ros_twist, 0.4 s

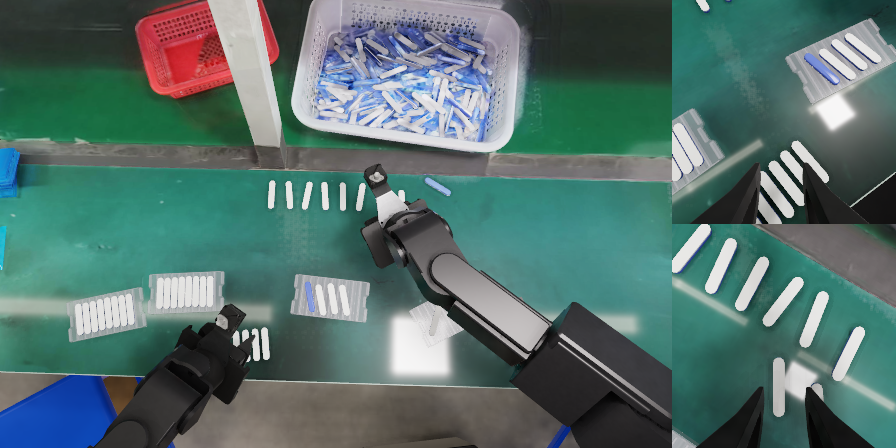R 586 -39 43, 39 16 -91, 37 -93 0, 28. L 439 192 66, 48 -41 -77, -65 -76 0, 28. Camera 354 59 896, 28 -3 -96, -10 -99 0

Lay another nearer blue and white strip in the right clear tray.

right_twist: {linear: {x: 0.000, y: 0.003, z: -0.017}, angular: {x: 0.00, y: 0.00, z: 0.00}}
right_gripper: {position: 0.029}
left_twist: {linear: {x: 0.000, y: 0.000, z: 0.000}, angular: {x: 0.00, y: 0.00, z: 0.00}}
left_gripper: {position: 0.028}
